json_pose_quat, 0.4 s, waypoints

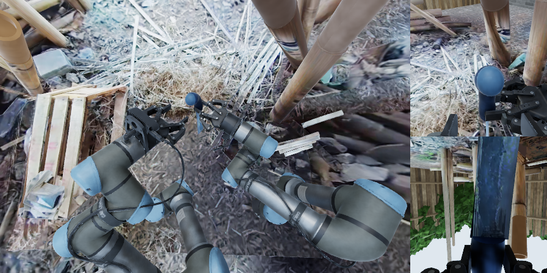R 428 61 518, 54 84 -2, -84 54 0, 36. L 360 124 612, 70 -54 -47, -61 -79 0, 69. Camera 144 13 1141, 25 4 -97, 1 -100 -4
{"right": {"position": [0.428, 0.061, 0.518], "rotation": [0.615, -0.342, 0.625, 0.337], "gripper": 0.036}, "left": {"position": [0.360, 0.124, 0.612], "rotation": [0.166, 0.813, -0.274, 0.486], "gripper": 0.069}}

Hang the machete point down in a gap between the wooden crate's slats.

{"right": {"position": [0.428, 0.062, 0.516], "rotation": [0.614, -0.343, 0.626, 0.338], "gripper": 0.000}, "left": {"position": [0.425, 0.068, 0.565], "rotation": [0.172, 0.809, -0.271, 0.492], "gripper": 0.070}}
